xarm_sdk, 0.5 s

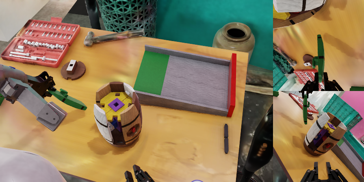R 246 -101 106, 87 43 -25, 49 -68 55, 18. L 418 160 156, 52 -7 -85, -71 52 -47, 11. Camera 12 -202 725, 60 17 -78, 19 -98 -8
right.set_servo_cartesian([245.6, -100.5, 105.7, 114.1, -52.7, 96.5])
right.set_gripper_position(220)
left.set_servo_cartesian([418.2, 160.4, 155.7, -151.1, 12.9, -119.4])
left.set_gripper_position(132)

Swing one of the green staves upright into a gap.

right.set_servo_cartesian([244.8, -101.2, 105.9, 114.4, -52.6, 96.2])
right.set_gripper_position(205)
left.set_servo_cartesian([397.1, 74.5, 188.9, -173.8, 19.4, -160.9])
left.set_gripper_position(0)
